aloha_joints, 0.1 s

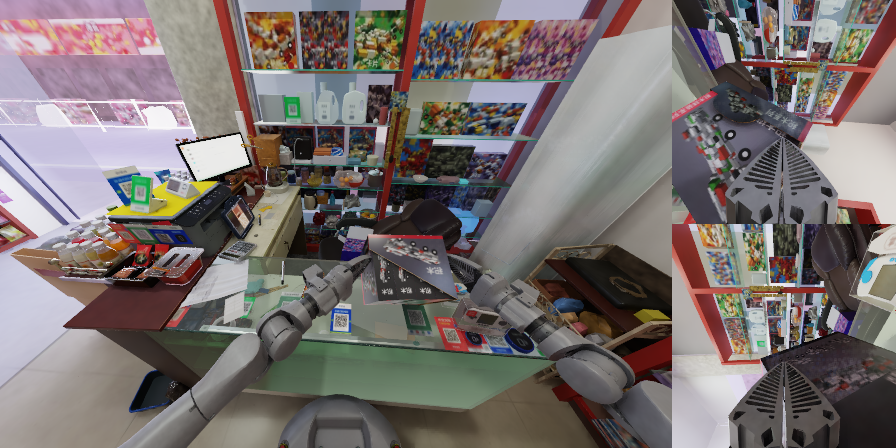R joints -90 -28 31 -108 126 -38 5, 501 -346 295, 93 36 -6, -6 0 -100, 0. L joints 65 34 30 -122 -113 3 4, 499 -83 289, 72 -69 -5, 8 1 100, 0. Base. Camera 63 23 743, 81 0 -58, 0 -100 1
[1.127, 0.588, 0.529, -2.129, -1.977, 0.055, 0.069, 0.00, -1.564, -0.481, 0.548, -1.887, 2.193, -0.666, 0.091, 0.00, 0.000, 0.000, 0.000]

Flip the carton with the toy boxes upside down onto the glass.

[1.134, 0.591, 0.538, -2.134, -1.961, 0.064, 0.057, 0.00, -1.581, -0.476, 0.542, -1.895, 2.177, -0.684, 0.112, 0.00, 0.000, 0.000, 0.000]
